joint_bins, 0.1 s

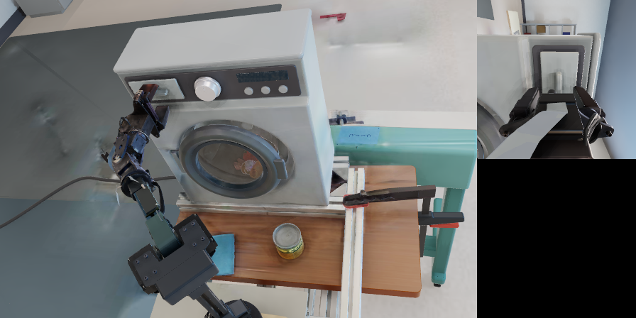R joints 46 -10 24 -103 46 18, 337 179 423, 100 0 0, 0 1 100, 48. Camera -196 -256 923, 58 34 -74, 23 -94 -26

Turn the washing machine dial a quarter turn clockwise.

119 119 136 126 117 129 255
